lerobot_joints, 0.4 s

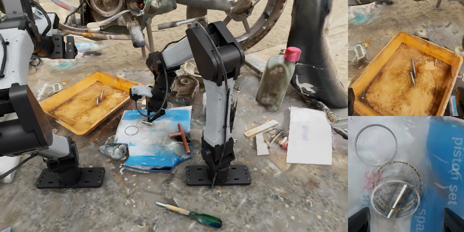R joints 32 97 61 -41 -21 -65, 252 -3 60, -2 41 -91, 99 14 4, 67. L joints 17 53 66 -49 15 10, 278 272 304, 82 -2 -57, -1 -100 1, 98. Camera -448 -93 636, 76 0 -65, -1 -100 -1
{"right_j1.pos": 31.6, "right_j2.pos": 97.0, "right_j3.pos": 60.7, "right_j4.pos": -41.5, "right_j5.pos": -21.2, "right_j6.pos": -64.8, "right_grip.pos": 68, "left_j1.pos": 17.5, "left_j2.pos": 52.7, "left_j3.pos": 65.9, "left_j4.pos": -49.0, "left_j5.pos": 15.2, "left_j6.pos": 10.2, "left_grip.pos": 100}

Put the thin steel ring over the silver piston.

{"right_j1.pos": 32.0, "right_j2.pos": 98.9, "right_j3.pos": 58.3, "right_j4.pos": -39.6, "right_j5.pos": -22.6, "right_j6.pos": -64.6, "right_grip.pos": 69, "left_j1.pos": 17.5, "left_j2.pos": 52.7, "left_j3.pos": 65.9, "left_j4.pos": -49.0, "left_j5.pos": 15.2, "left_j6.pos": 10.2, "left_grip.pos": 100}
